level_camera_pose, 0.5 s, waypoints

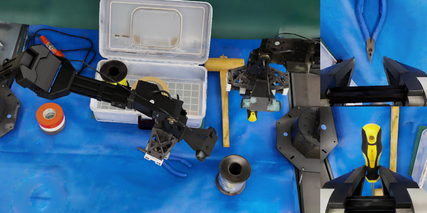R 241 1065 674, 0 100 1, -100 0 9, 18. L 2 1122 562, -14 99 7, -41 1 -91, 40. Camera 1200, 0 85 52, 100 0 0
R560766419500600501400500509018 L500781391486599507459501409040

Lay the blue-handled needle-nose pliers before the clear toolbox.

R560766419500600501400500508000 L498795391487599508455501411041
